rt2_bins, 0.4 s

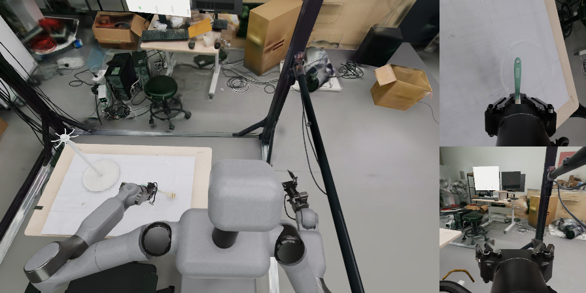R 422 -332 146, 93 24 -26, 25 -97 1, 88. L 325 365 74, 43 -12 -90, 83 -33 44, 11. Camera -138 25 1280, 54 -1 -84, 2 -100 2

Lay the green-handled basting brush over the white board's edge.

0 128 128 128 128 128 128 0 130 89 118 110 158 145 255
